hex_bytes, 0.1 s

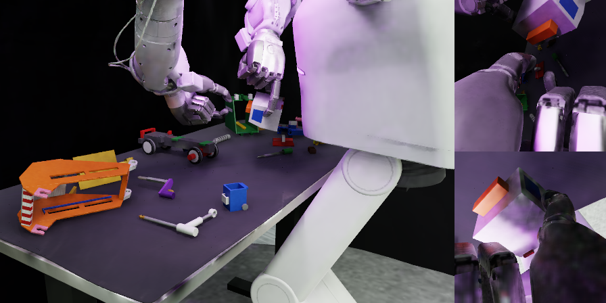R 87 154 1020, -15 94 29, 19 -26 95, 74, tips -49 -53 203, -48 -140 201, -18 -75 99, 1 -78 91, 19 -87 80. L 0 161 1026, 95 19 24, -26 92 31, 20, tips -42 81 195, -40 108 195, -17 75 101, 3 76 93, 21 82 84. Camera 338, 0 26 97, 100 0 0

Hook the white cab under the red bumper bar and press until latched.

7F57D77D58287C381EA9080080080080080080080080080080080080080080080080080A7B47CC7FD828C48800800800800800800800800800800800800800800800
